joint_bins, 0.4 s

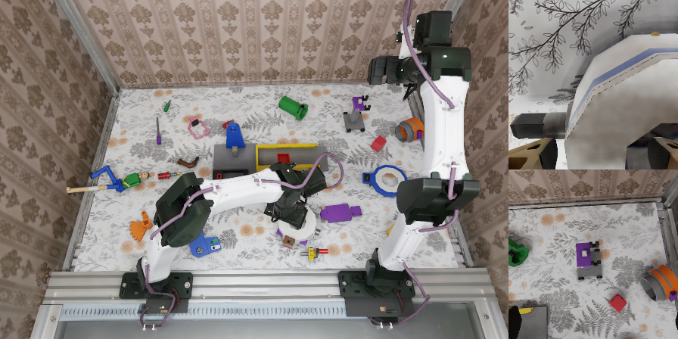R joints -5 106 130 -72 -1 -1, 451 -340 343, 66 -5 -75, -7 -100 1, 93. L joints -64 118 94 -61 -1 -40, 180 -64 57, 3 -6 -100, -42 -91 4, 55. Camera -158 1 948, 49 3 -87, 0 -100 -3

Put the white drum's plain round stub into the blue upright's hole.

128 128 128 128 128 128 255 128 128 128 129 130 129 140
